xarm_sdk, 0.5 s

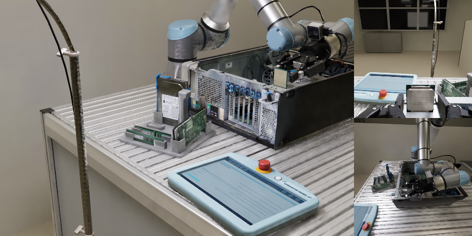R 604 -133 200, 1 -95 -30, -100 0 0, 55. Camera 1391 -1158 567, -72 59 -37, 63 78 0
arm.set_servo_cartesian([603.9, -132.9, 199.9, -179.3, -72.5, -90.5])
arm.set_gripper_position(534)

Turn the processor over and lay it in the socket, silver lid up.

arm.set_servo_cartesian([604.0, -134.5, 198.1, -179.9, -72.5, -90.0])
arm.set_gripper_position(530)
